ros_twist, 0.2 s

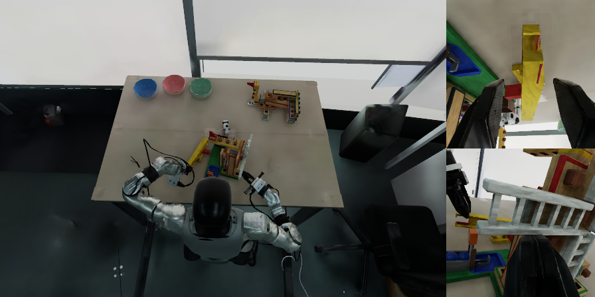R 247 -101 149, 61 78 15, 73 -63 25, 0. L 291 154 78, 42 -21 -88, 43 90 -1, 42. Camera -180 -18 1139, 48 0 -88, 4 -100 2

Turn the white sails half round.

right_twist: {linear: {x: 0.007, y: -0.004, z: 0.139}, angular: {x: 0.00, y: 0.00, z: 0.00}}
right_gripper: {position: 0.000}
left_twist: {linear: {x: 0.000, y: 0.000, z: 0.000}, angular: {x: 0.00, y: 0.00, z: 0.00}}
left_gripper: {position: 0.041}
